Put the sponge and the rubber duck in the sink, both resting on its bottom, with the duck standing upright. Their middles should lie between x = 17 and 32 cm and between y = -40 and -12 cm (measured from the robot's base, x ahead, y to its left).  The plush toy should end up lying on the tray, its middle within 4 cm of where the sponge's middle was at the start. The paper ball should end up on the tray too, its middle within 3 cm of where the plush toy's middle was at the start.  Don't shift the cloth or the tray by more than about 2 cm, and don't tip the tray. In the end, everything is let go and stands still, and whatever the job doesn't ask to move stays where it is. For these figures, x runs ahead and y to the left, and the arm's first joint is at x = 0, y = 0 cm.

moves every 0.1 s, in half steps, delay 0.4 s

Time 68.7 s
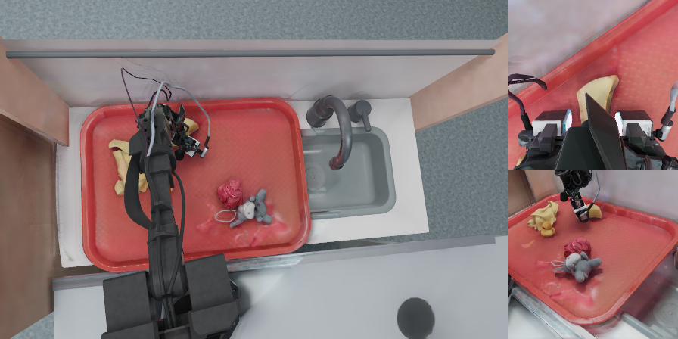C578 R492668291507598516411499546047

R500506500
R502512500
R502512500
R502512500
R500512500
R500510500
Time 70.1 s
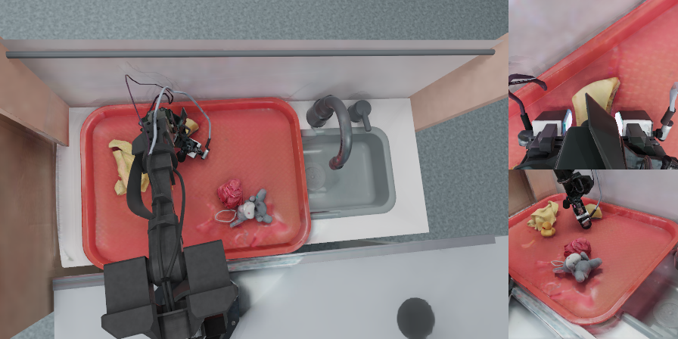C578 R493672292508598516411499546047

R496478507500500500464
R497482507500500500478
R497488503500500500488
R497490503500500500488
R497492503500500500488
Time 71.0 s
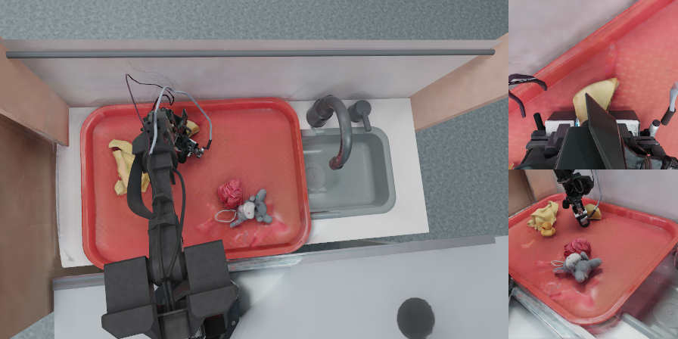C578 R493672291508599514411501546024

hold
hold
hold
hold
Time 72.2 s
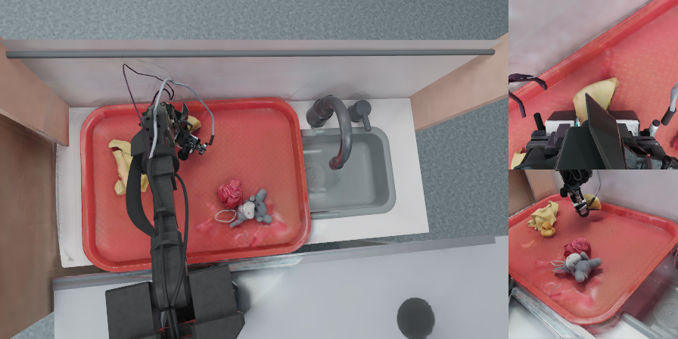C578 R496662291509598516410501544024

R616494435500504500500
R614494436
R617496437500502502500
R620496441500500502500
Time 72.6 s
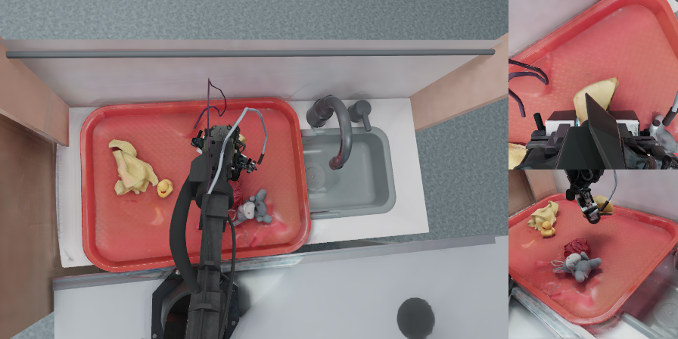C578 R517656280509598515409501542024

R622500450500492502500
R625504462500482502500
R624518479499470504500
R622526496499462504500
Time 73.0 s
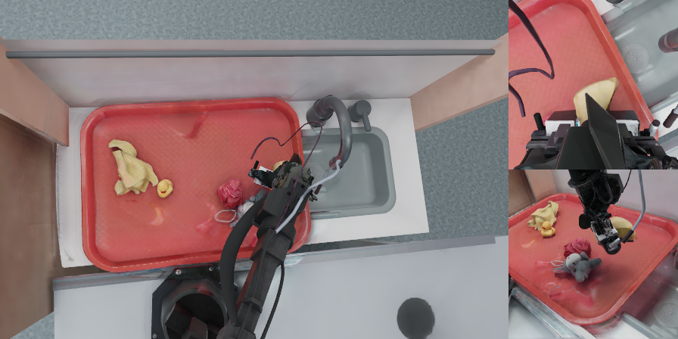C578 R541655268509598516408502539024

R599546528499456502500
R578562551499450502500
R545586561499454504500
R523602562499460504500
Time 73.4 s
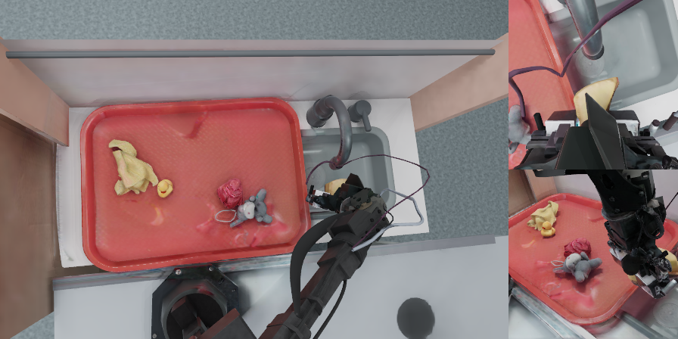C578 R566655262506598517402502519024

R500606545499474504500
R490600529499486502500
R486578510499494502500
R486558503
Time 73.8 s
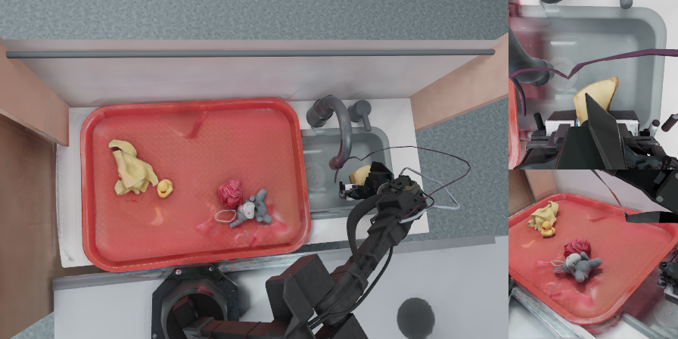C578 R581666270499599517401501486024

R488544503
R488536503
R490526500
R492516500
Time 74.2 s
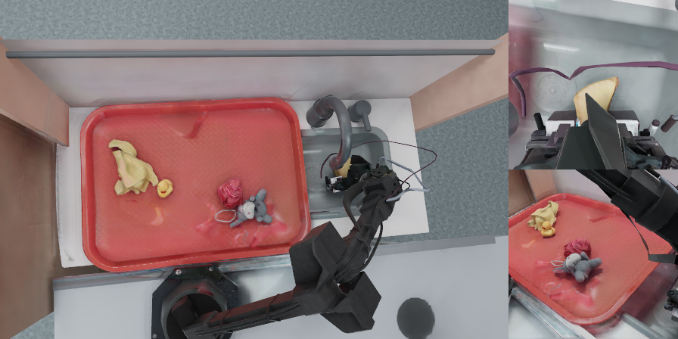C578 R580682275496599516403500476024

R492512502
R494510501
R494512499
R494510501
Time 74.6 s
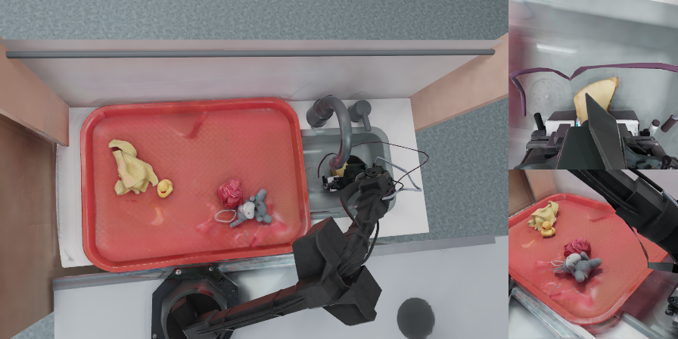C578 R580685275497599517403501476024

R494506501
hold
hold
hold
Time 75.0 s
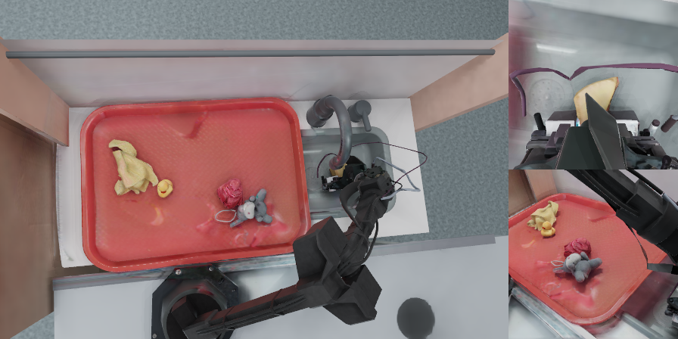C578 R580686275497599517403501476024

R502500500500500500514
R500500500500500500513
R500500500500500500508
hold
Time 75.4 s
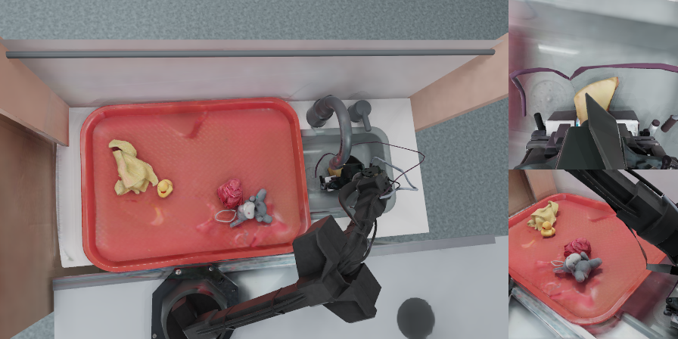C578 R579687276496599517403501476024

hold
hold
hold
hold
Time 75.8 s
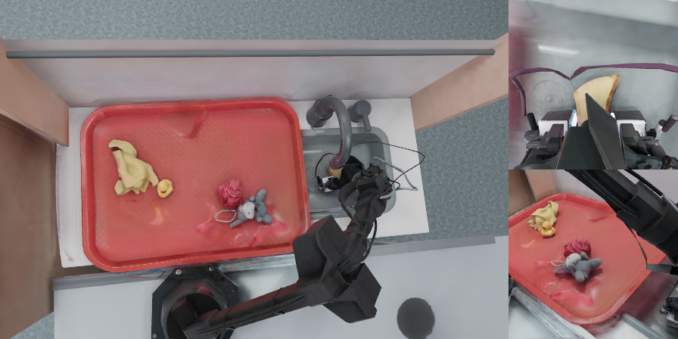C578 R579687276496599517403501476036

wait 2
R504484499
R508468500
R516430496501504498500
R519398491501508498500
R510384471501522498500
R500388449499534496500
R476404434499546496500
R447428424498552499500
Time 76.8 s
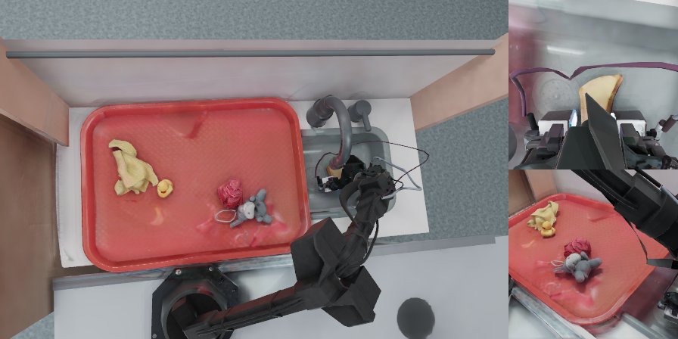C578 R578682275493598516403497477036

R416452448498550499500
R397464473500548498500
R383478493500522498500
R375486511
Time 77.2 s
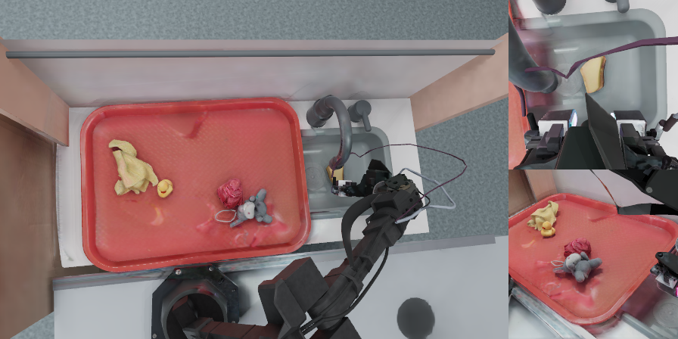C578 R576661267500598518400499504036

R374494514501464496500
R374496514501432496500
R380500512501416498500
R384500513501406498500
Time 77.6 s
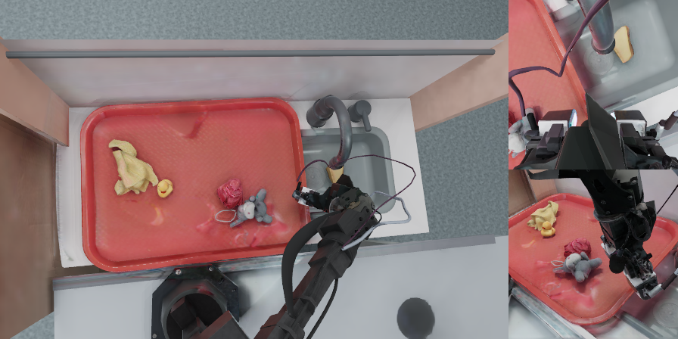C578 R555656262503599516405498532036

R392500513500410498500
R398500512500416500500
R416500508500432500500
R431500504500444500500
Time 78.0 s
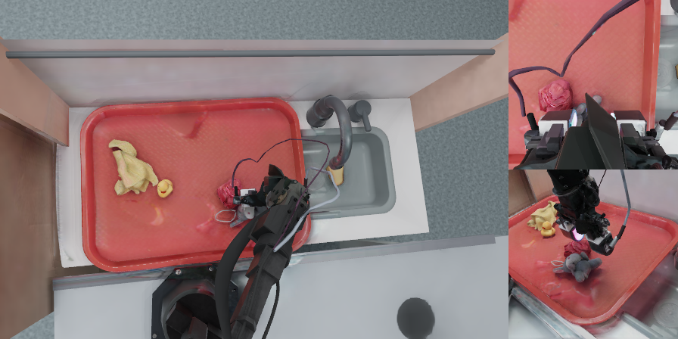C578 R530656265497599516402500483036

R453498503500462500500
R467500500498476500500
R483500498498488500500
R493498497
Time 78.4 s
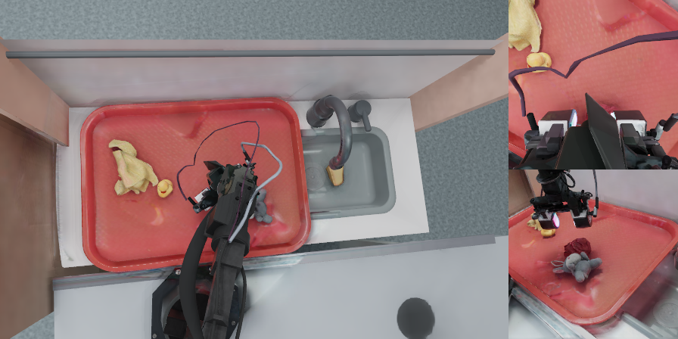C578 R512657268490599514426502433036

R500496498
R500496498
hold
hold
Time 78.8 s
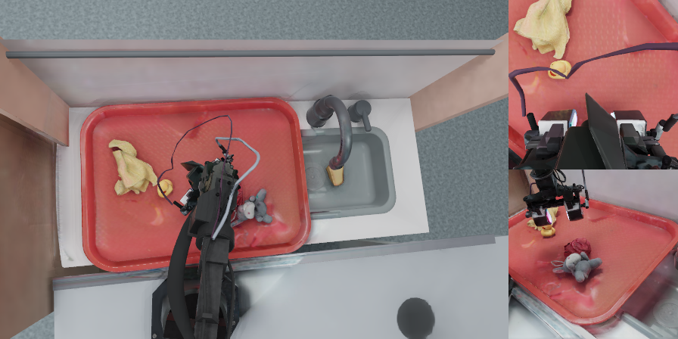C578 R506657269488598513437503423036

hold
hold
hold
hold
R483506498498500500506
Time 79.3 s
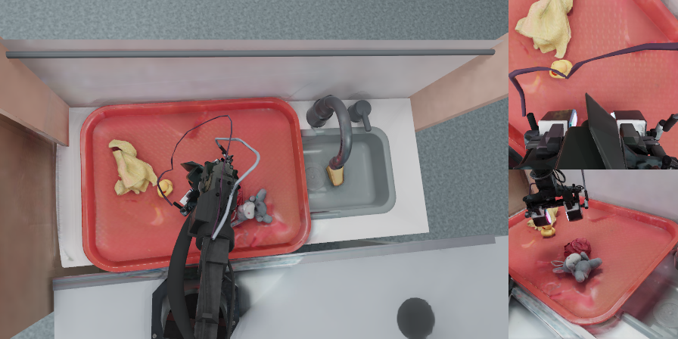C578 R506657268488599512437502422036

R465510500500500500506
R436520501
R417530497
R436540497
R467548498
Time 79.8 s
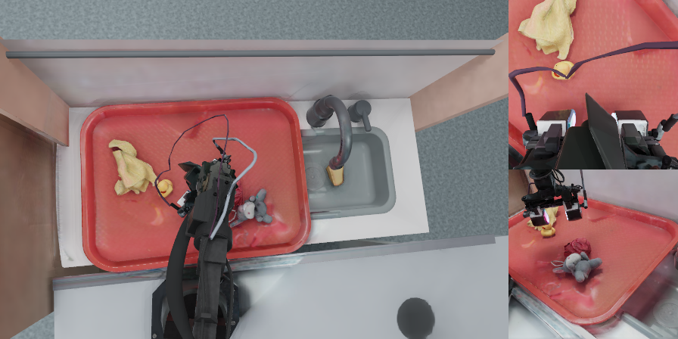C578 R504657268488599511437501422040

R489542496
R497532497
R500518498
R500508500
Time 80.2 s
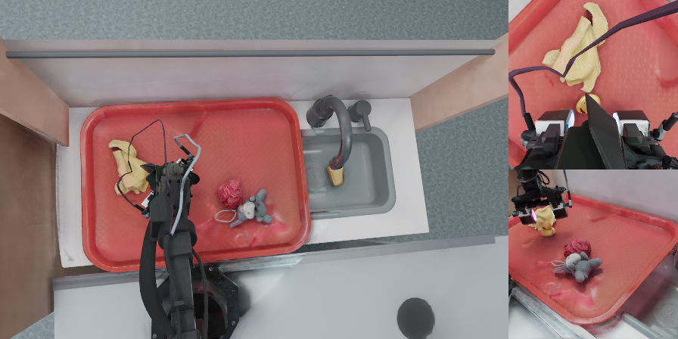C578 R490662269487598513439502421041

R500504500
R500504500
R500504500
R502504500
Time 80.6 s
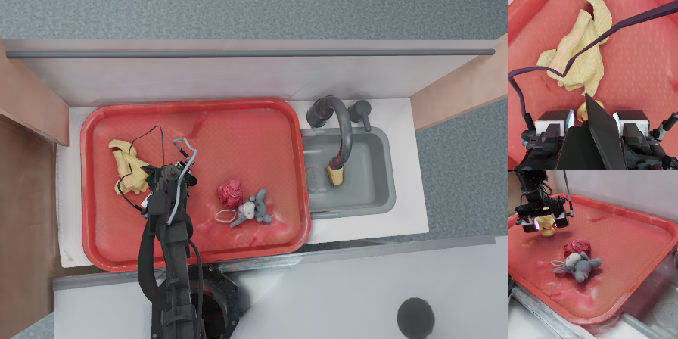C578 R490667268487599511438501422041

hold
hold
hold
hold
R498500500500500500467
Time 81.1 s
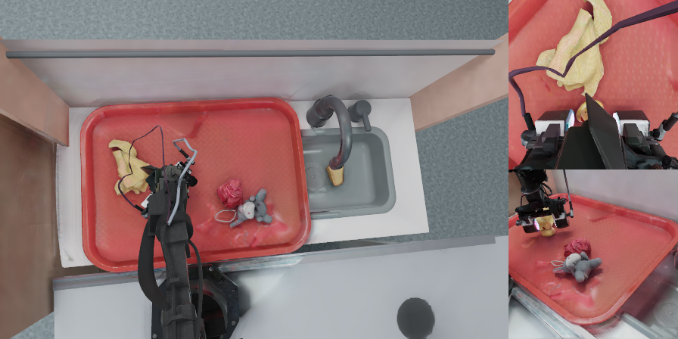C578 R490667268488599512437501422041

R498500500500500500467
R500500500500500500481
R500500500500500500491
R500500502500500500491
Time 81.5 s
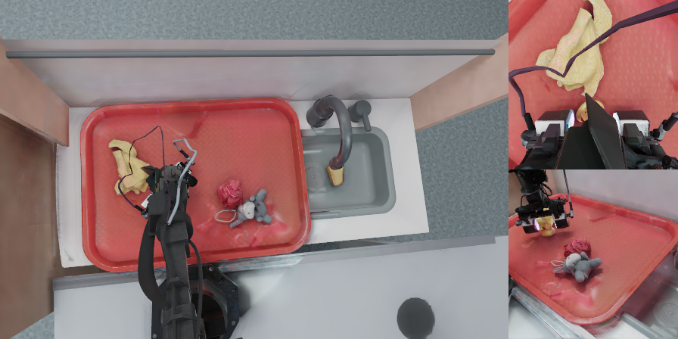C578 R490668268488599512437501422035

R500500500500500500491
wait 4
R502482501500504500505
R502464501500508500500
R516438500500524500500
R533416500502538500500
R563426504506554499500
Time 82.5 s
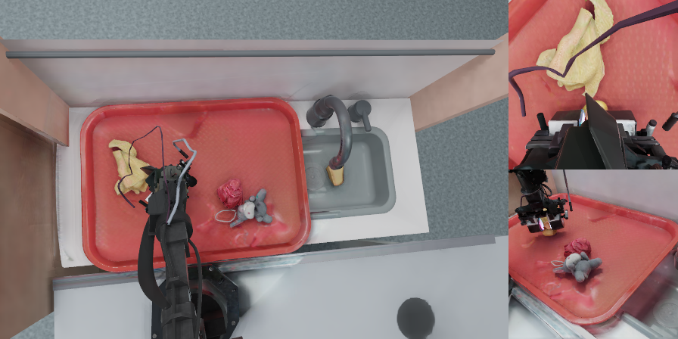C578 R490668268488599511437501422018

R590446499506566499500
R618470488503580497500
R632484485501586498500
R637492482500590498500
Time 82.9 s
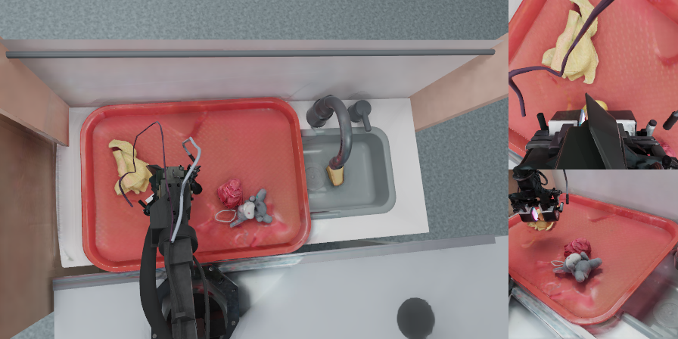C578 R493658266489599510422498437018

R637494478500590498500
R637492480501588498500
R637496480498586499500
R637498482498570499500
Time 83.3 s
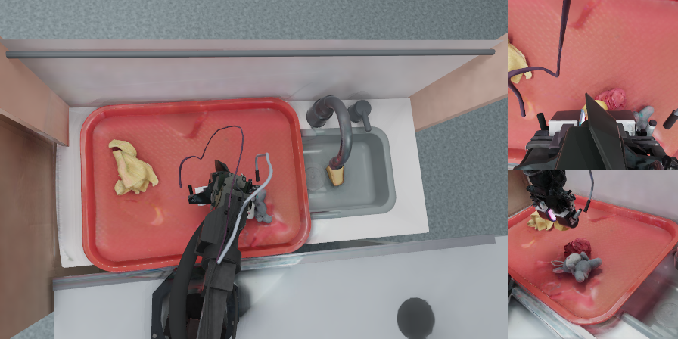C578 R516653265497599517401499490018

R638498486500556498500
R639502488498534499500
R639502489498516499500
R630512504498518500500
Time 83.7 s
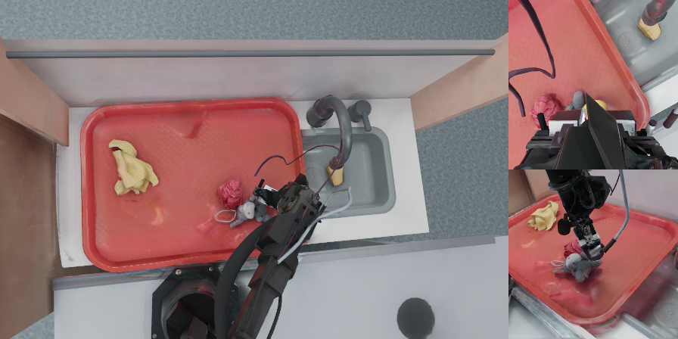C578 R542652261507599515413499549018

R623520518498526500500
R601540546499546502500
R582552567498564500500
R556570571496564501500
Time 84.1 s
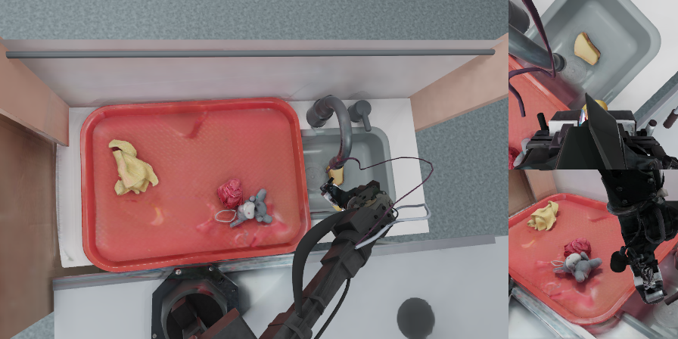C578 R570652261512598513426500567018

R538584573496562501500
R516588552496546501500
R505586528496530501500
R498564509496520501500
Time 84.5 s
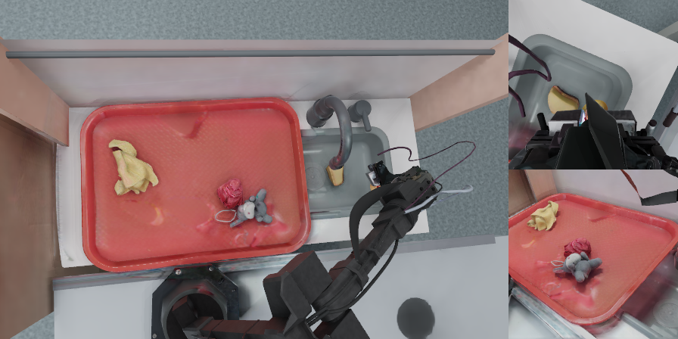C578 R590661270516598509459499591018

R500546502498512499500
R500528502500506498500
R501520504500504498500
R500510502
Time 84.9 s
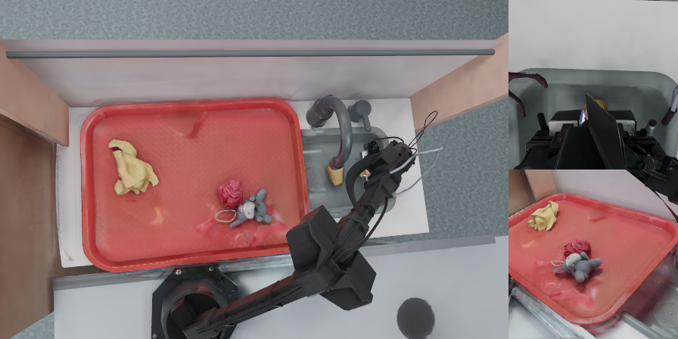C578 R591679279515599501490500599018

hold
hold
hold
R502500500500498498515
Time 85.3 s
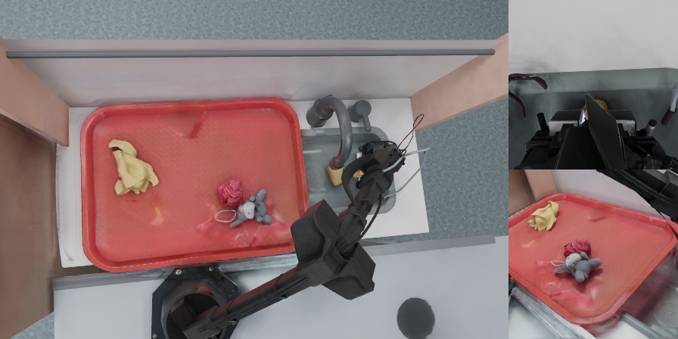C578 R591684279515599500496500600018

R504498501500500498515
R502500500500500498510
hold
hold
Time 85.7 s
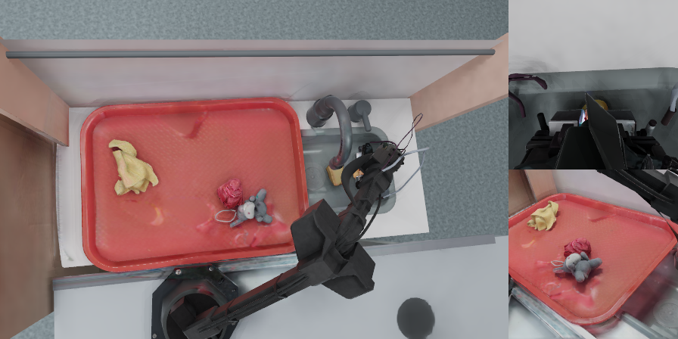C578 R591684279515599500496500600020

hold
hold
hold
hold
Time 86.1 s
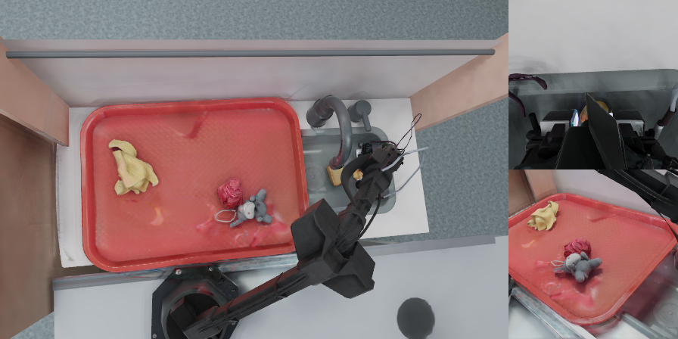C578 R592685279516599500495501600033

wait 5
R502482500500496500500
R504464499500492500500
R504430489500478500500
R503394479500464500500
R489384455502448500500
R473398430502438501500
R446422410499438504500
R427436408501440504500
R398454436501458504500
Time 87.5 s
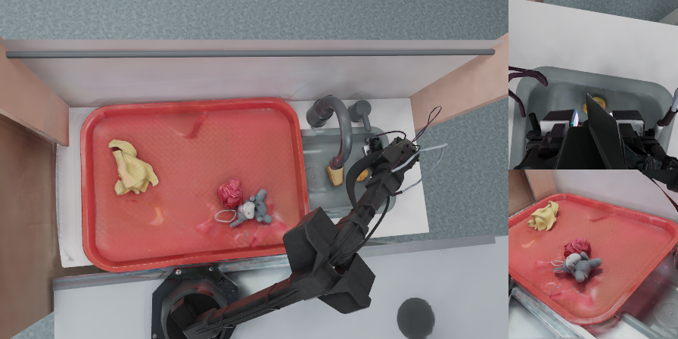C578 R592670279519598504470502595033

R382466462502478501500
R369482484502494501500
R362492506502502501500
R361500512502504500500
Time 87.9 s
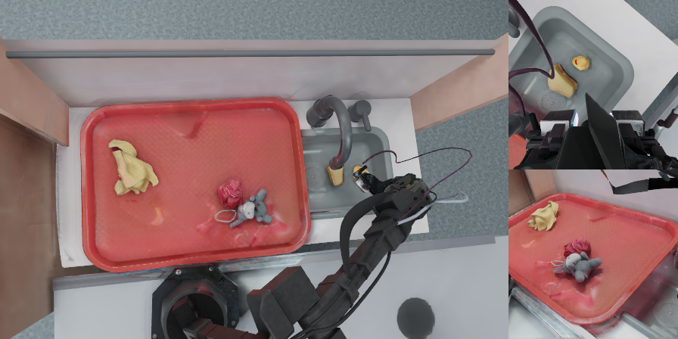C578 R581655263514599510431502573033

R363506510500506500500
R365510514500506500500
R366514517500504498500
R372516516500504498500
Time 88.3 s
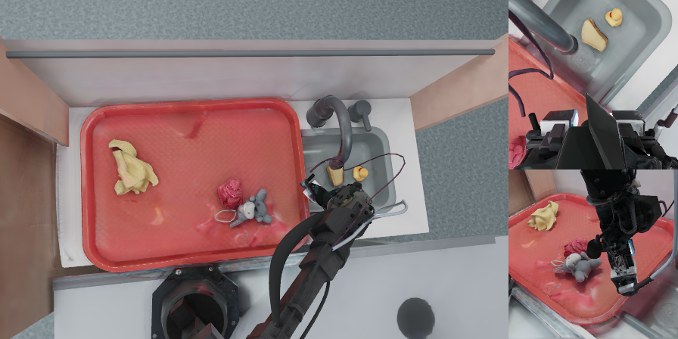C578 R555653261511599511430500572033

R379516517502502500500
R400512513500500500500
R420510509500500500500
R446510505
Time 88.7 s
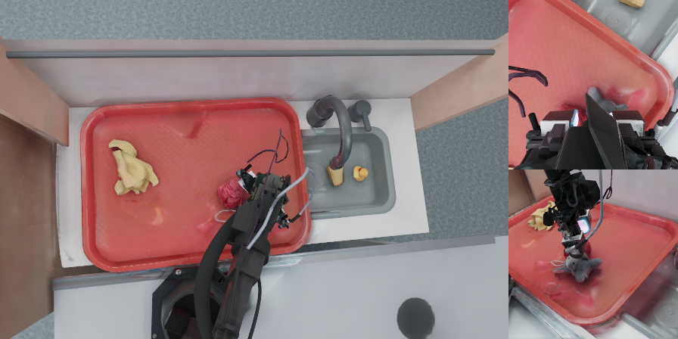C578 R528655264513599510437501578033

R464508502
R485506499
R496502499
hold
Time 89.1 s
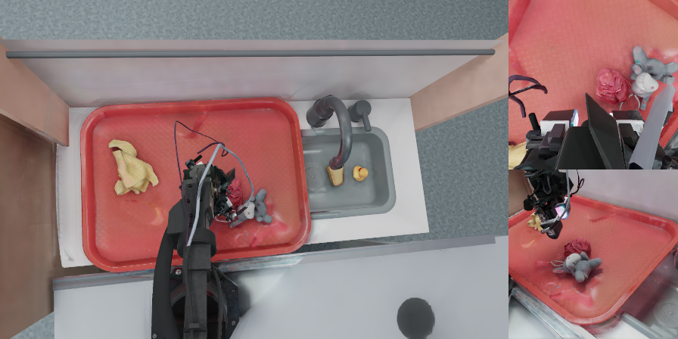C578 R509657267513598512440498580033

hold
R502516500498502499500
R502530500
R500550500
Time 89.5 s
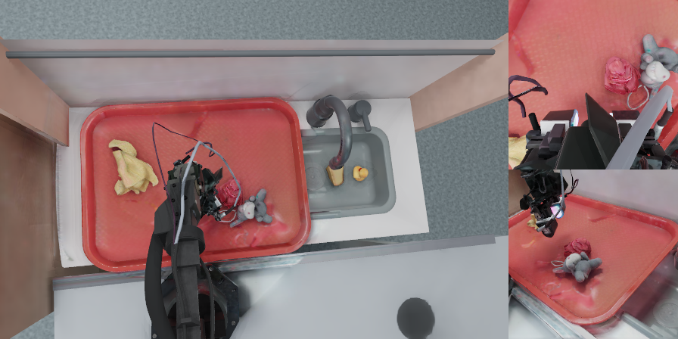C578 R505657267513599511439499579033

R501566496
R510556500494500499500
R520538506494500499500
R537518524
R556506536
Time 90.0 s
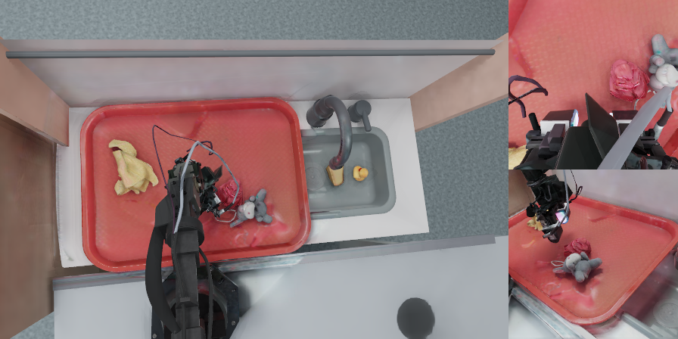C578 R505664269514598513440498580033

R552502535
R540500532
R527500520
R520500514
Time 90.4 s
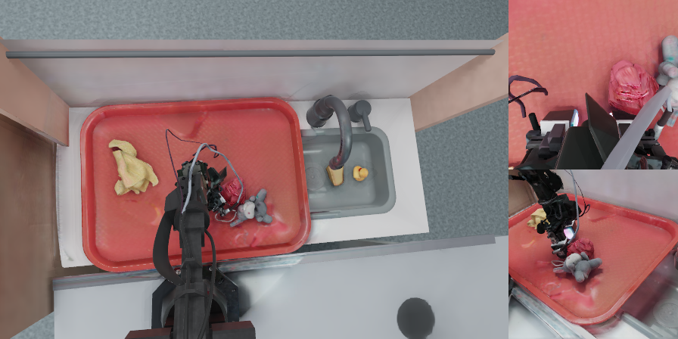C578 R510671270514599509438502578033

R510500506
R506502501
R504502499
hold
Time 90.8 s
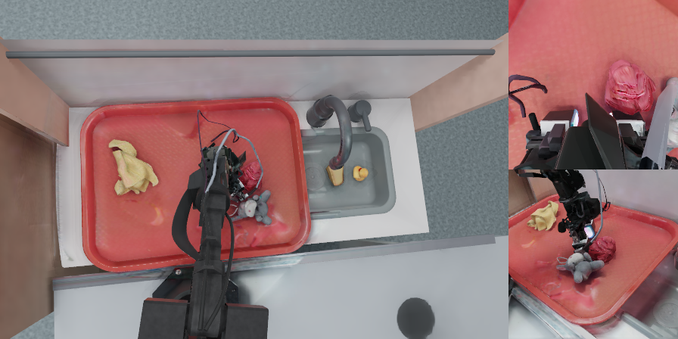C578 R517671276515598510437501578033

hold
hold
hold
hold
hold
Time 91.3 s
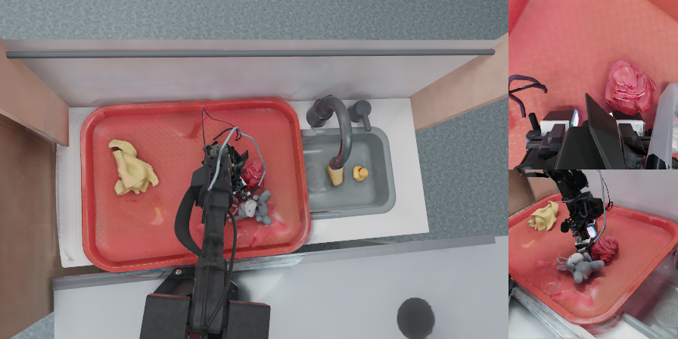C578 R518671276515598510438501578033

hold
R494488493
R488476484
R480454478
